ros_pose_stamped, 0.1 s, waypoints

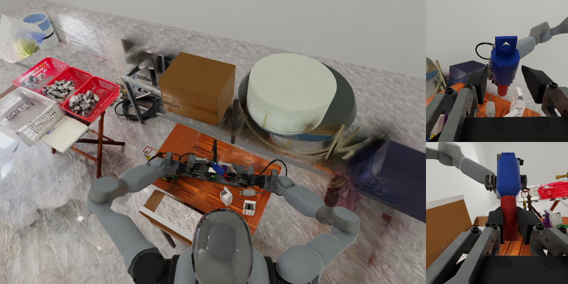R 473 -18 209, 9 99 15, 98 -6 -17, 21. L 485 30 250, -7 -100 6, -98 8 19, 49. Camera -110 4 1338, 57 3 -82, 3 -100 -2
right_pose: {position: {x: 0.4732, y: -0.0181, z: 0.2088}, orientation: {x: -0.518, y: -0.399, z: -0.511, w: 0.558}}
right_gripper: {position: 0.0207}
left_pose: {position: {x: 0.4846, y: 0.0301, z: 0.2505}, orientation: {x: 0.512, y: -0.455, z: 0.443, w: 0.579}}
left_gripper: {position: 0.0491}

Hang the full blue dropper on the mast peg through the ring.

right_pose: {position: {x: 0.4730, y: -0.0183, z: 0.2091}, orientation: {x: -0.518, y: -0.399, z: -0.511, w: 0.558}}
right_gripper: {position: 0.0000}
left_pose: {position: {x: 0.4842, y: 0.0243, z: 0.2513}, orientation: {x: 0.512, y: -0.455, z: 0.443, w: 0.578}}
left_gripper: {position: 0.0504}
